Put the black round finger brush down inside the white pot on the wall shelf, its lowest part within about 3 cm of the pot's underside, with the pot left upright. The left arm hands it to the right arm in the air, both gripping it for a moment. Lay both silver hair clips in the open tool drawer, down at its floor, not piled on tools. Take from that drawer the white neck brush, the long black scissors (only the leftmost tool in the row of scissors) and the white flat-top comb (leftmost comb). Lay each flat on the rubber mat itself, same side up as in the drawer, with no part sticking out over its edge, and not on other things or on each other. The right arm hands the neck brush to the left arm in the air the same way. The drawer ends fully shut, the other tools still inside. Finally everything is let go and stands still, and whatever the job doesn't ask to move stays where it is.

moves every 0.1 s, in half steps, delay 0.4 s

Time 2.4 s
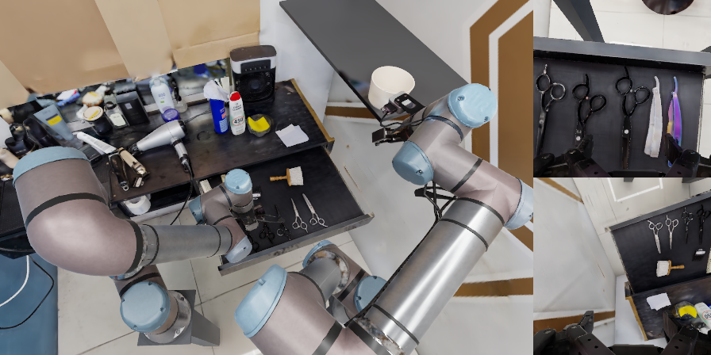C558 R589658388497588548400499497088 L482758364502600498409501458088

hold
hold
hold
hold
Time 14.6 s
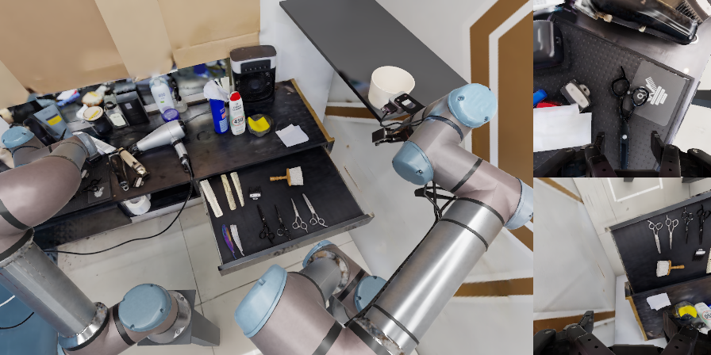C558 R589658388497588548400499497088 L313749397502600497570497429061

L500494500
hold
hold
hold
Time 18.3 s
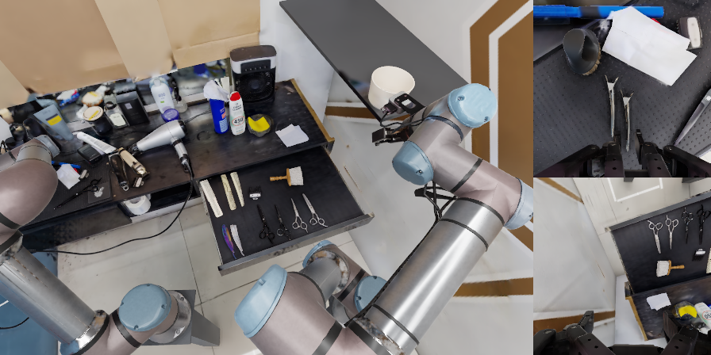C558 R589658388497588548400499497088 L280754389502600498598498478018

L502506500
L502504500
L502502500500500500487
L500502500500500500487
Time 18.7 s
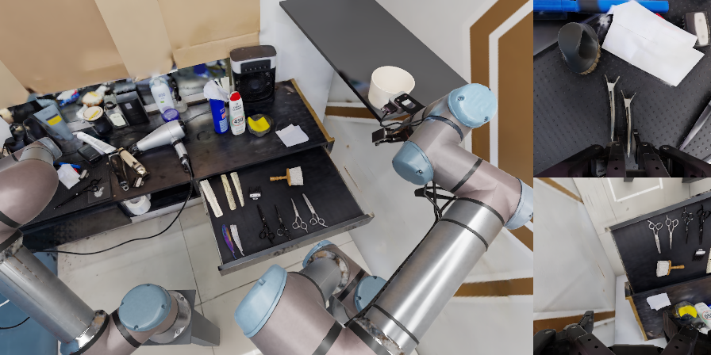C558 R589658388497588548400499497088 L280756389502600498598498479013

L500502500500500500487
hold
hold
hold
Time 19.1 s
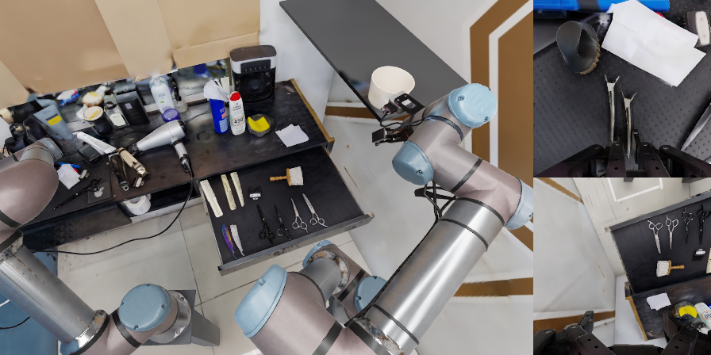C558 R589658388497588548400499497088 L280757390502600498598498479013

L500490500
L500482500
L500470500
L500458500
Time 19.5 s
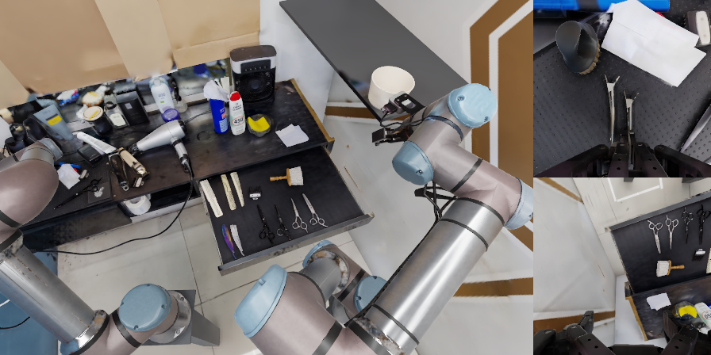C558 R589658388497588548400499497088 L280757390502600498598498479004

L498448502
L498448502
L498458502
L498468502
L498478502
L498486502
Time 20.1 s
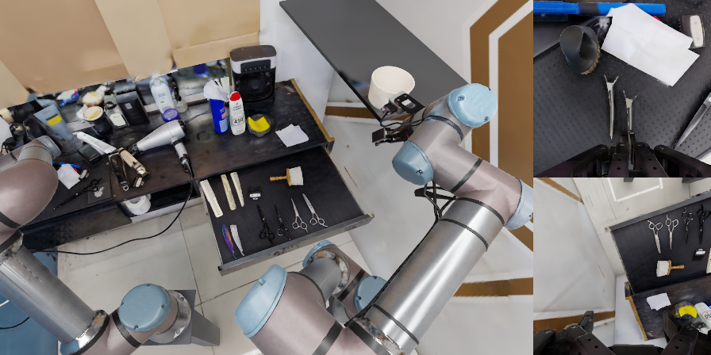C558 R589658388497588548400499497088 L281754389502600497598497479004

L498490502
L500494500
L500498500
hold
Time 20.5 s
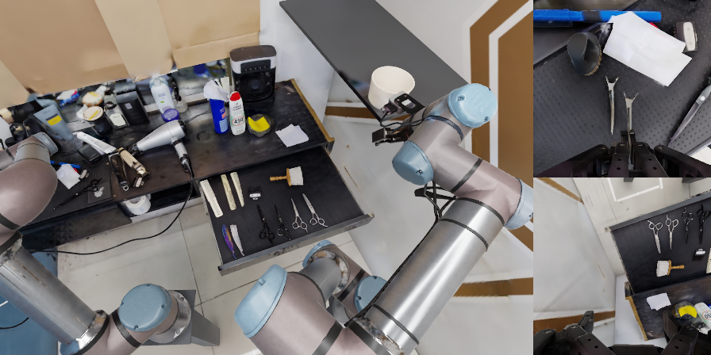C558 R589658388497588548400499497088 L280750389502600497598497479004

hold
L500504500
L500504500
L500504498
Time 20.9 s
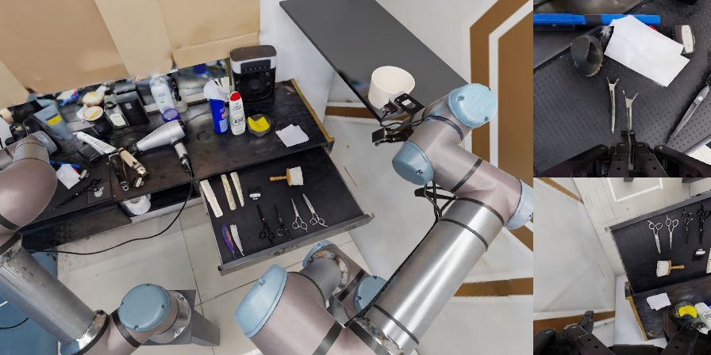C558 R589658388497588548400499497088 L280749390502600498598498479004

L500504498
L500504498
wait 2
L515498504500506500497
L554486515500522500497
L615470528500546500497
L684450537502572500497
L750440533502598498497
L711452523502582498497
L744452504502596498497
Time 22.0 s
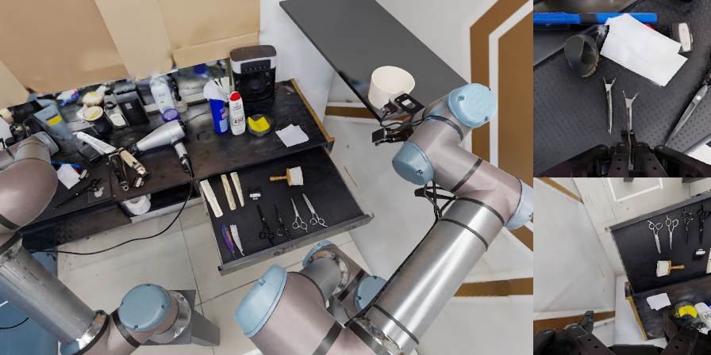C558 R589658388497588548400499497088 L283749390502600497597497476004

L766460481504608499497
L714470479504588499497
L732476456504598499497
L729486435504602499497
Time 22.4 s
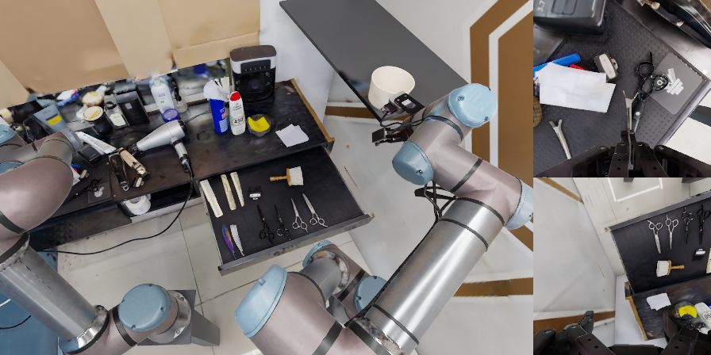C558 R589658388497588548400499497088 L307744394502600497584497445004

L727494418502604498497
L704502415502598498497
L656506425502578498497
L601504447502552498497
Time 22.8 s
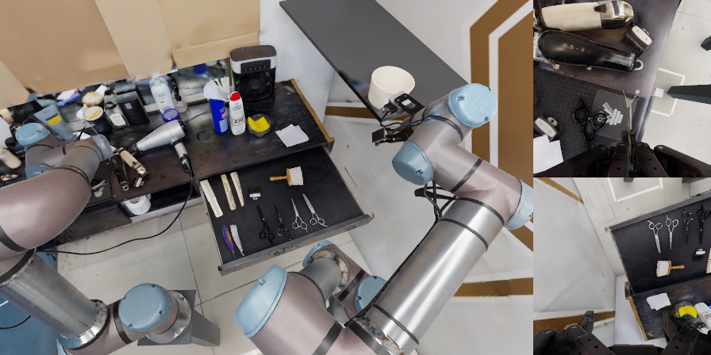C558 R589658388497588548400499497088 L339740391502600498551497414004

L558502469502532500497
L531500485502516500497
L515498494502508500497
L507498497
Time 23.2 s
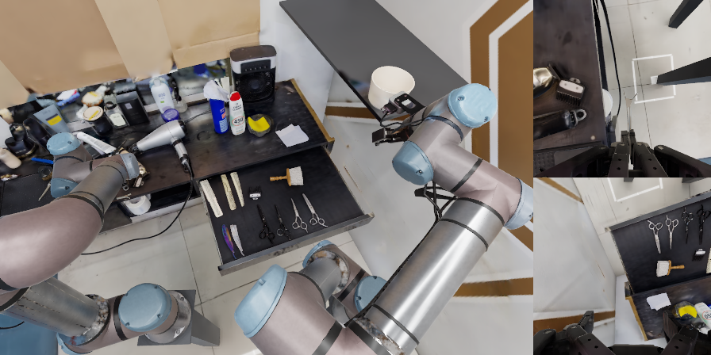C558 R589658388497588548400499497088 L360740382501600498519498402004

L502496500
hold
hold
L509500507500502500497
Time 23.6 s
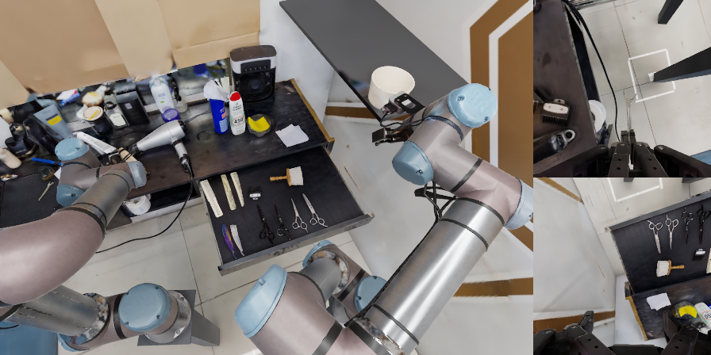C558 R589658388497588548400499497088 L365741379501600498509498400004

L535506522500512500497
L576516544500526500497
L627528567500544500497
L682540581500560498497
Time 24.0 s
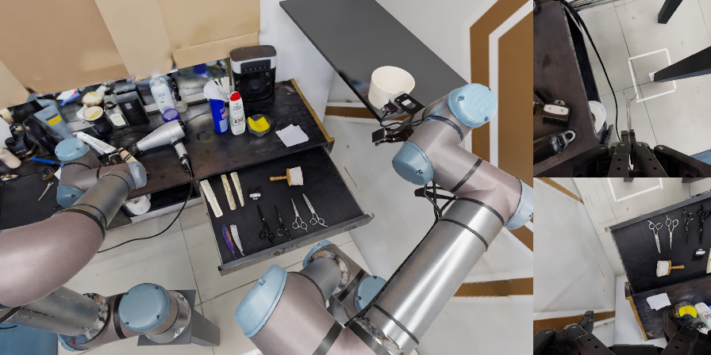C558 R589658388497588548400499497088 L365740379501600499508499400004

L733550587500576498497
L694542567500562498497
L728546558500572498497
L759552541500580498497
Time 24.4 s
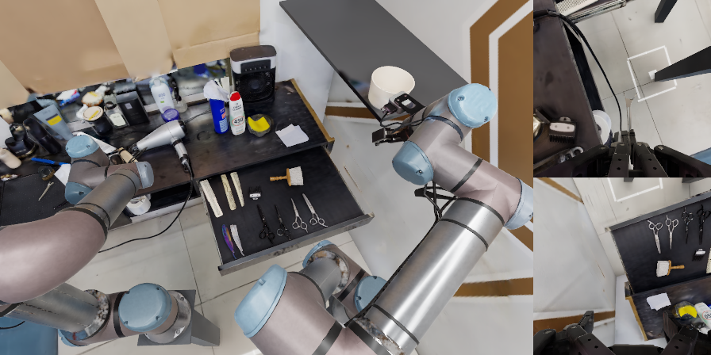C558 R589658388497588548400499497088 L373741384501600499499499400004

L710542527498564498497
L743548510498574498497
L765550487498580498497
L713542483500566500497
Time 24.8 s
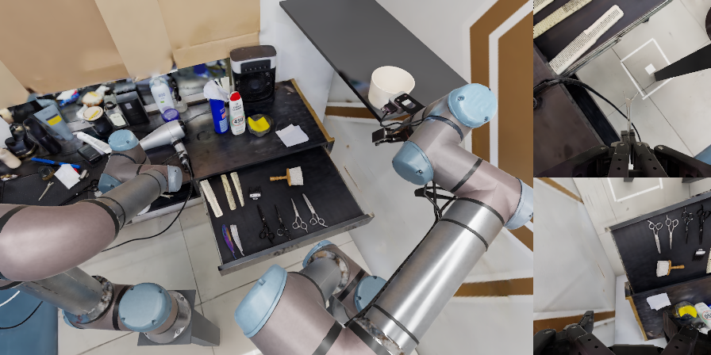C558 R589658388497588548400499497088 L399746393502600499470500405004

L733546462500572500497
L736546442500574500497
L739548422500578500497
L685538434500560500497
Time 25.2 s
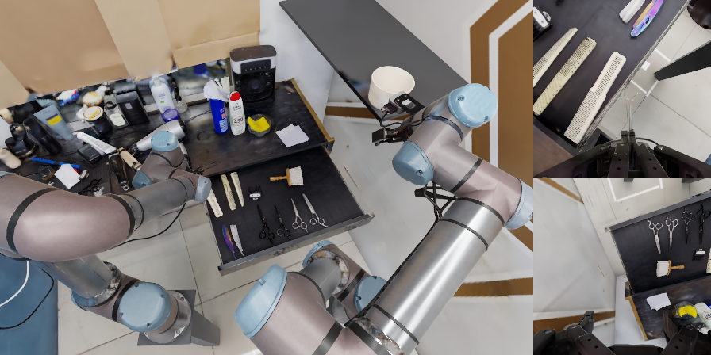C558 R589658388497588548400499497088 L428752396502600499442500419004

L665536427498556500497
L636530432498546500497
L606524442498538500497
L573518459498526500497
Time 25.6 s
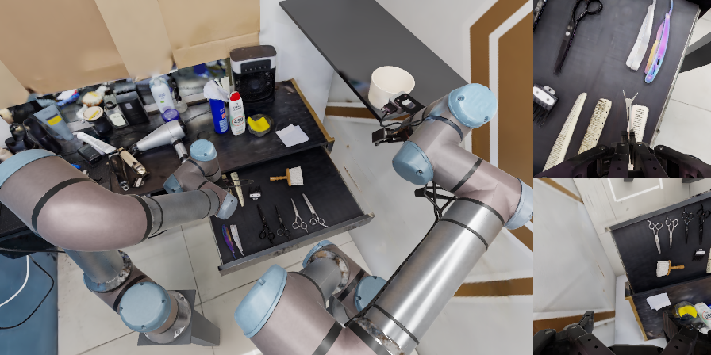C558 R589658388497588548400499497088 L457757390502600498420501440004

L543512474500516500497
L523508485500508500497
L509506493
L505504497
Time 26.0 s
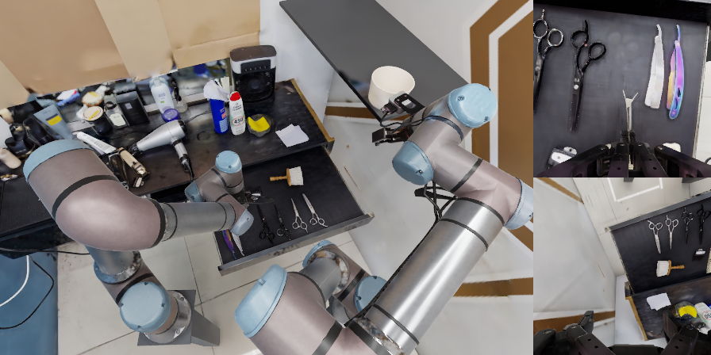C558 R589658388497588548400499497088 L474760383502600498409501458004

L500504498
L500504500
hold
hold
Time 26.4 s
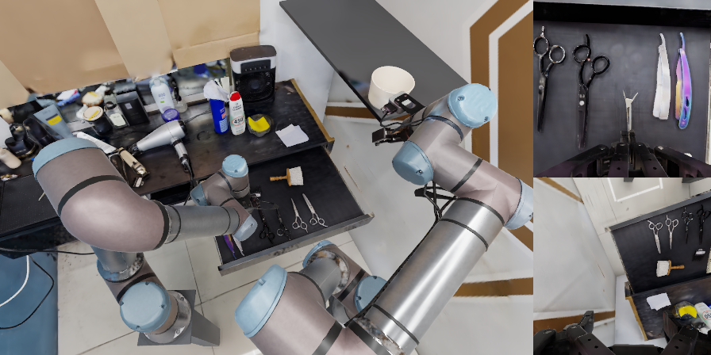C558 R589658388497588548400499497088 L479761380502600498407501463004

hold
hold
L500510500
L500520500
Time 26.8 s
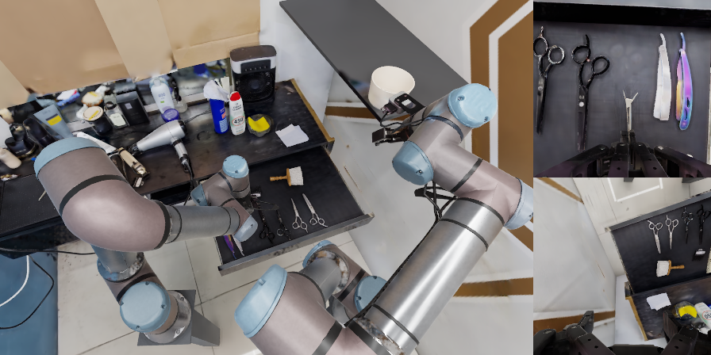C558 R589658388497588548400499497088 L479761380502600498407501463004

L500530500
L498534500
L498530500
L498528500
L498524500
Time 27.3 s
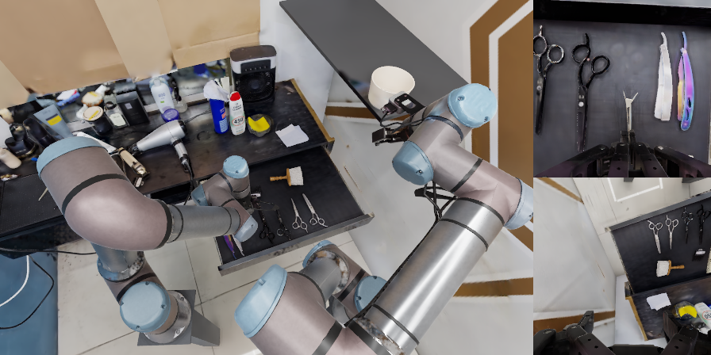C558 R589658388497588548400499497087 L479762380502600498407501463004

L498518500500500500514
L498512498500500500510
L498506498500500500510
L498502498500500500510
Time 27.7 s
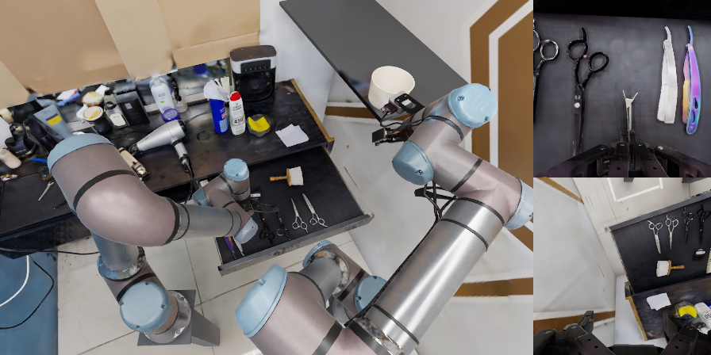C558 R589658388497588548400499497087 L479766380502600498407501463004

L500490500
L500476500
L500464500500500500540
L502454500500500500540
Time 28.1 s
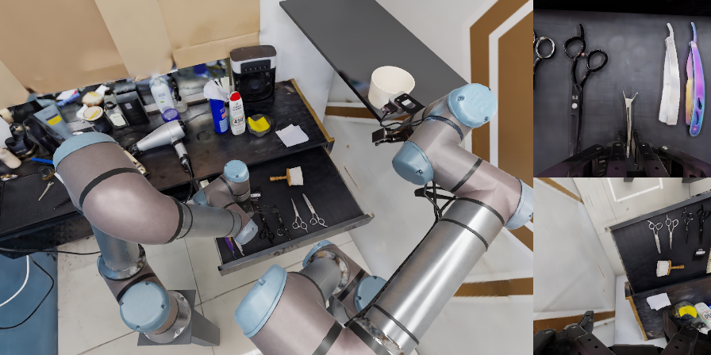C558 R589658388497588548400499497087 L479768380502600498407501462013

L502450500500500500540
L502458500500500500540
L502468500500500500540
L502480500500500500530
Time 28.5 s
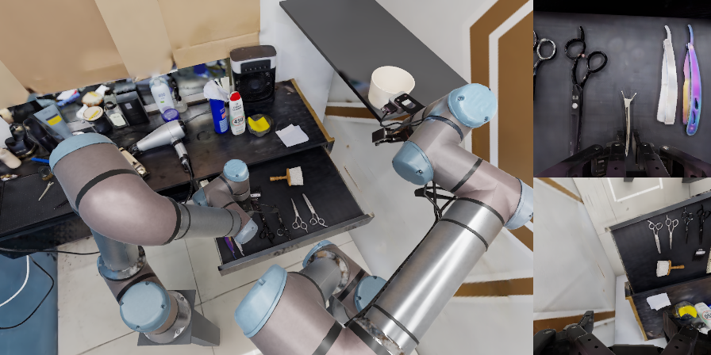C558 R589658388497588548400499497087 L478766380502600497407501462013

L502488500500500498517
L502492500500500498517
L502494500500500498509
hold
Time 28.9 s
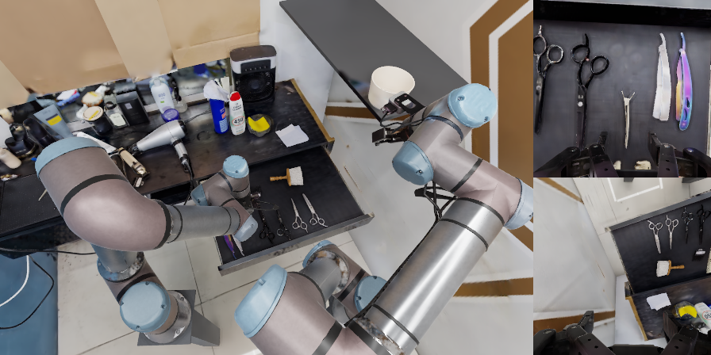C558 R589658388497588548400499497087 L478761380501600497407500462054

hold
hold
hold
hold
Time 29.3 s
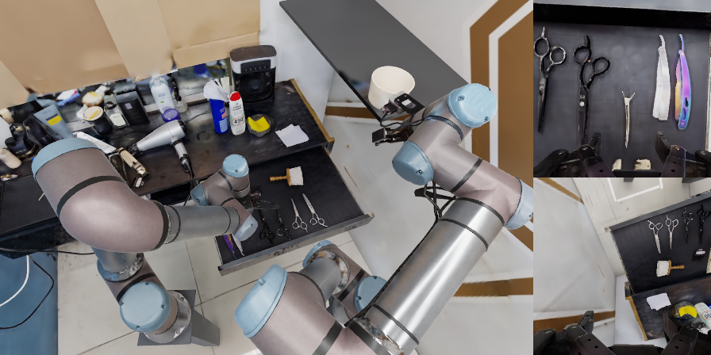C558 R589658388497588548400499497087 L479760380502600497407501462071

hold
L463502518500496502500
L383504550500488502500
L302504574500480502500
L280504575500478502500
L321502555500482500500
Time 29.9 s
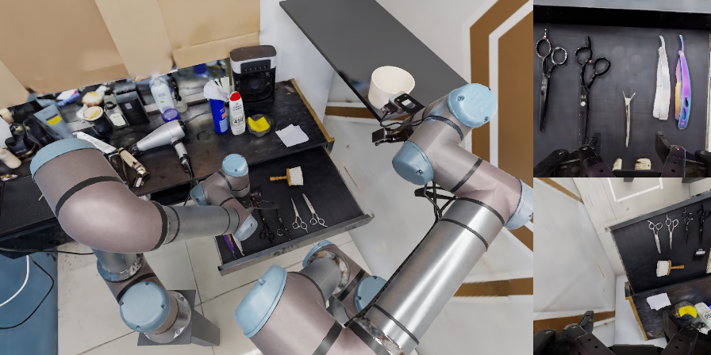C558 R589658388497588548400499497087 L479760380502600497407501462071

L379502534500488500500
L433502516500494500500
L467500507
L485500504
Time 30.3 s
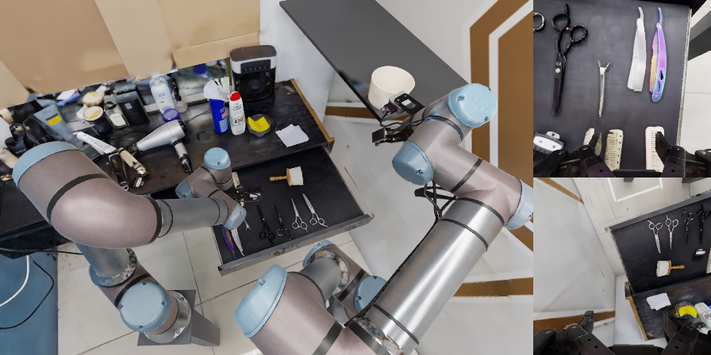C558 R589658388497588548400499497087 L457760388502600497411501455071

L494500501
hold
hold
hold
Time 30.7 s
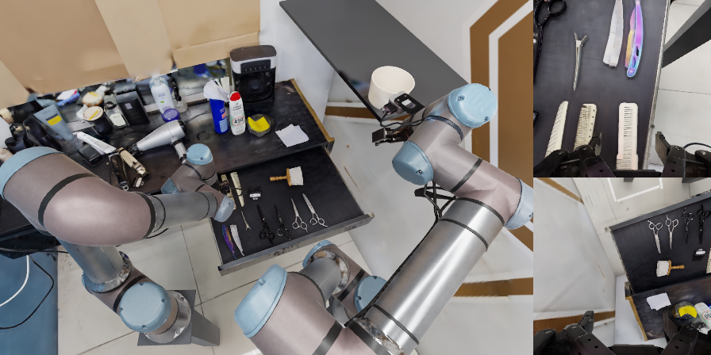C558 R589658388497588548400499497087 L449761390502600497412501453071

hold
L502512502500500500474
L499524504500500500474
L499536506500502500474
L497544506
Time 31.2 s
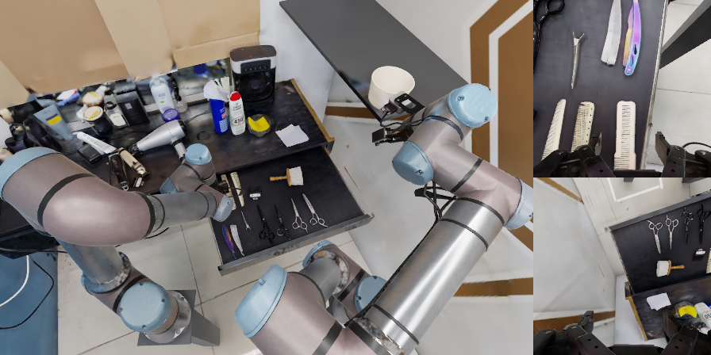C558 R589658388497588548400499497087 L449761390502600497412501453071

L495542505500502500486
L495538503
L498534502
L498528500
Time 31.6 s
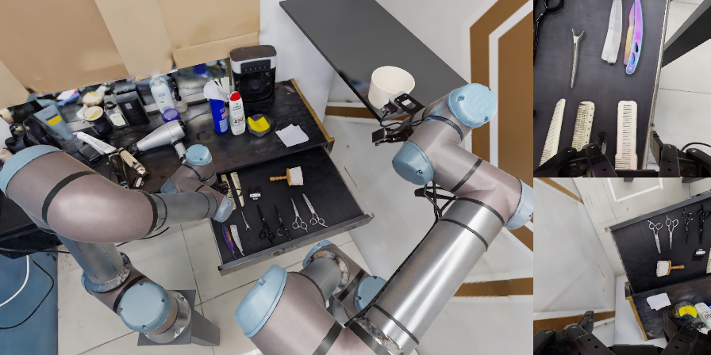C558 R589658388497588548400499497087 L449762391502600498412501453051

L498524500
L498518498
L498512498
L498508498
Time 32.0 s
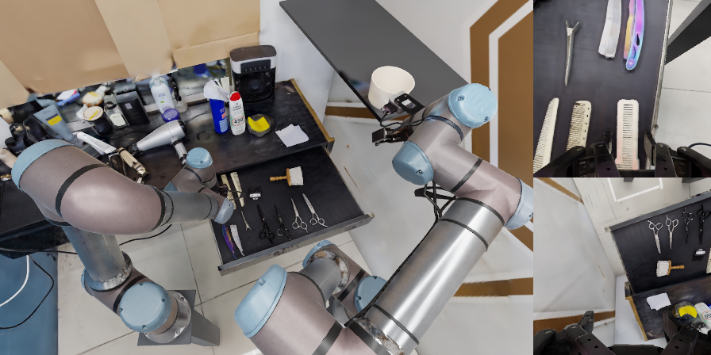C558 R589658388497588548400499497087 L449767392502600498411501454045

L498504500
L500504500498500502460
L500502500498500502460
L500502500500500500460
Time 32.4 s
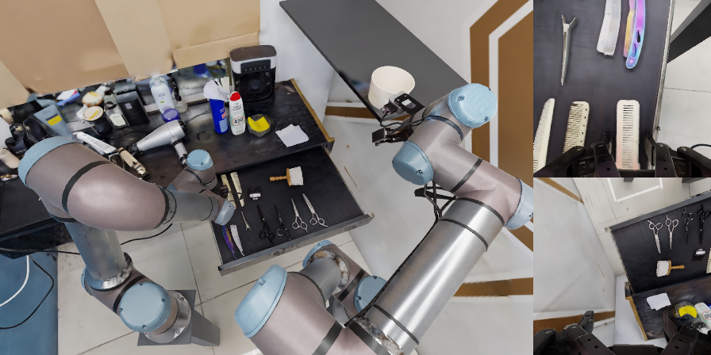C558 R589658388497588548400499497087 L448769392502600498411501454045

hold
L500500500500500500467
L500500498500500500468
L501492494500500500468
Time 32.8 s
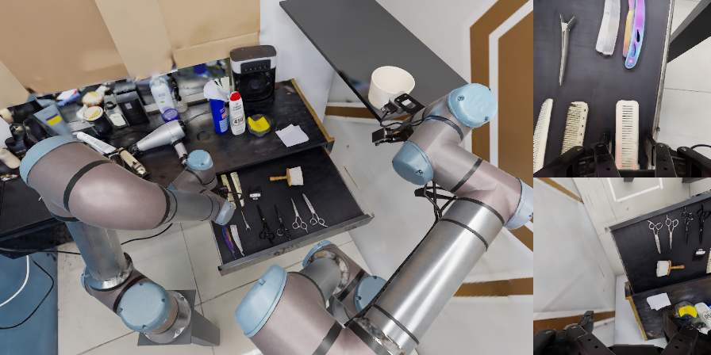C558 R589658388497588548400499497087 L448769392502600497411500454034

L504482490500500500468
L507476481
L512470476
L513468470
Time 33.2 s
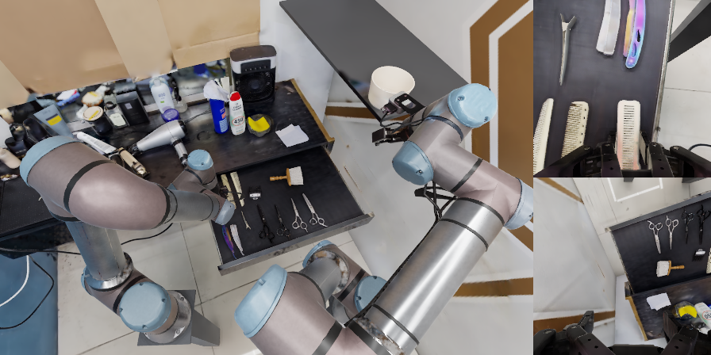C558 R589658388497588548400499497087 L448769392502600498411501454032

L512474474
L510470477
L509464481
L507458483
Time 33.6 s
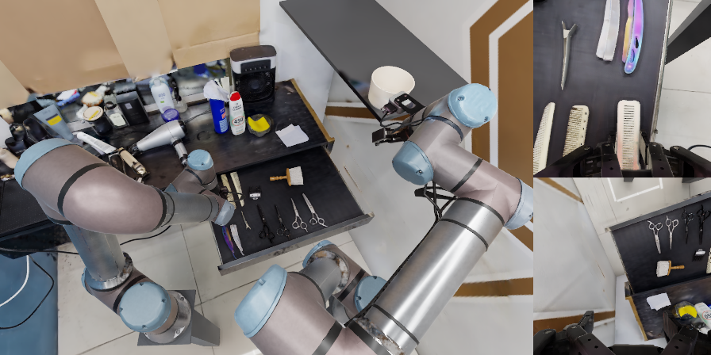C558 R589658388497588548400499497087 L449767390502600497411500454032

L506454485
L506458487
L506468491
L503478494
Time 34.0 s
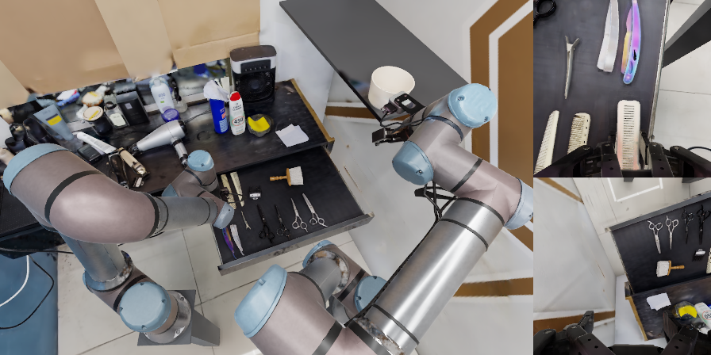C558 R589658388497588548400499497087 L450764387502600498411500454032

L503486496
L502492498
L502494500
L502496500
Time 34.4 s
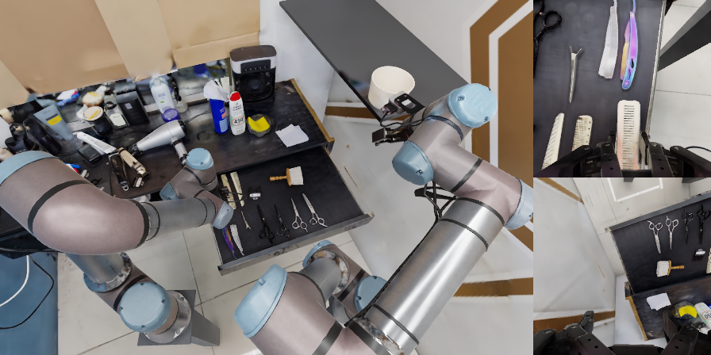C558 R589658388497588548400499497087 L450759385502600497411500454032

L502496500
hold
hold
hold
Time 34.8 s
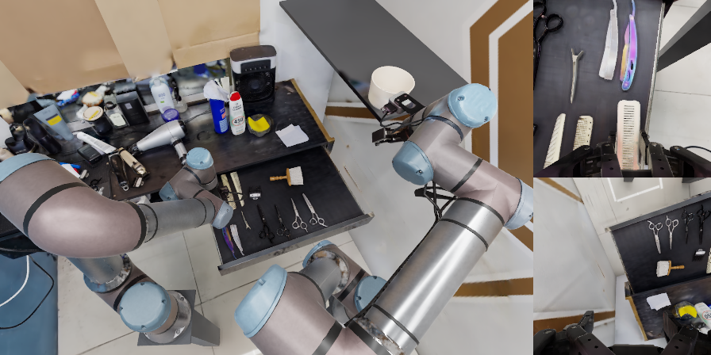C558 R589658388497588548400499497087 L451758385502600498411500454032

hold
hold
L483490495500494500490
L437462478500484500490
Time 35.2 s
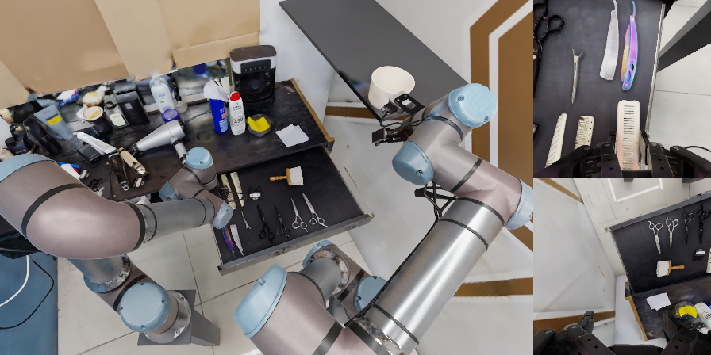C558 R589658388497588548400499497087 L451758385502600498411501454032

L381430449500468502490
L333408419500456502490
L318406398500450502490
L339422404500454502490
L386448425500468502490
L431470451500480502490
L462486472500490500490
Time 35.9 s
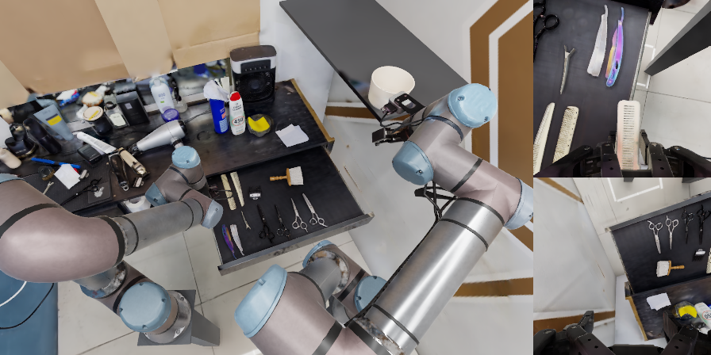C558 R589658388497588548400499497087 L439751380502600498417501444032

L480494487
L489498492
L494500497
hold
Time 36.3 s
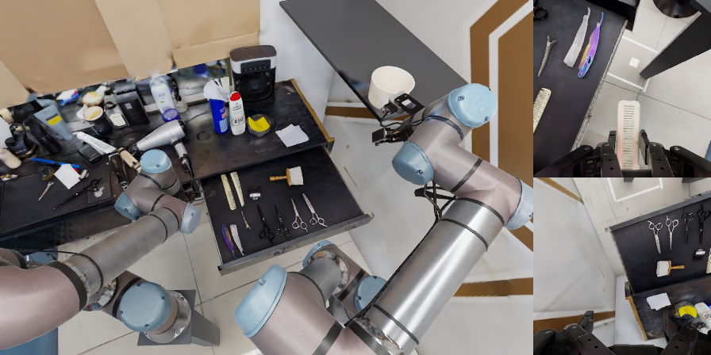C558 R589658388497588548400499497087 L423743371502600498427500432032

hold
hold
hold
L499498506500496500490
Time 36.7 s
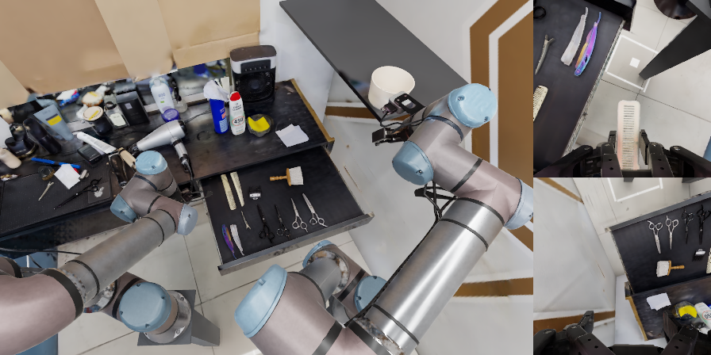C558 R589658388497588548400499497087 L422742370502600499427500431032

L493492521500488502490
L483482544500474502490
L468468574500458502490
L447458605500442502490
L422448634498424502490
L390444659498408502490
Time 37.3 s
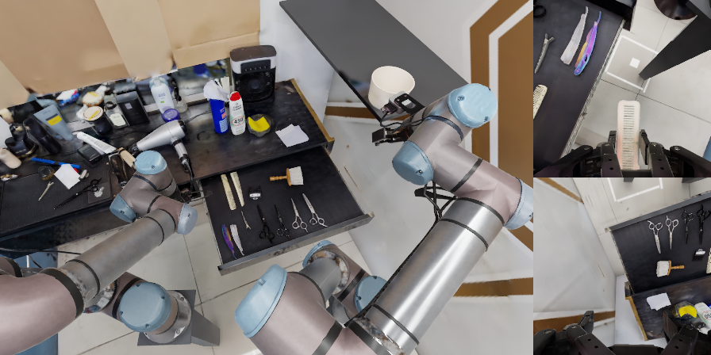C558 R589658388497588548400499497087 L422742370502600498428500430032

L357442678498394502490
L317444688500382502490
L347458646500408502490
L315464645500400502490
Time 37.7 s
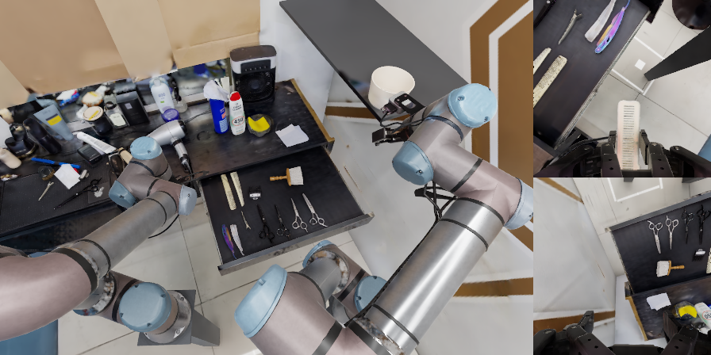C558 R589658388497588548400499497087 L416738381502600498446499416032

L278472639497394504490
L315480609498414502490
L273484606497402504490
L232492593498392502490
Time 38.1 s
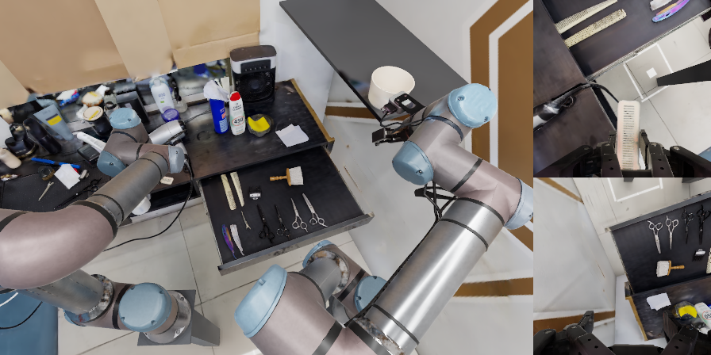C558 R589658388497588548400499497087 L398731402502600498487499401032

L278496570498412502490
L234504557498400502490
L300506535500426502490
L256514522500414502490
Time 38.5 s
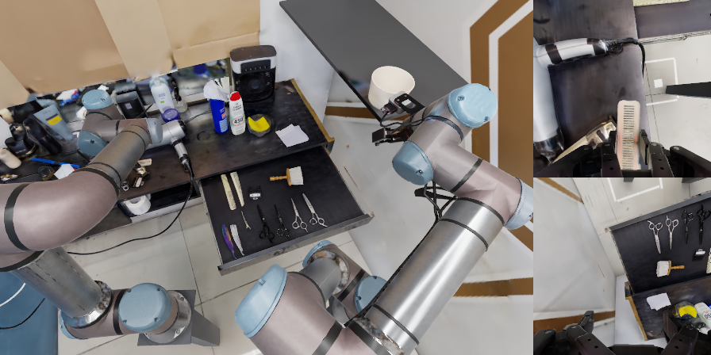C558 R589658388497588548400499497087 L374728417501600498526498403032

L218522502497402504490
L266520496498420502490
L235528472498410502490
L221534448498406502490
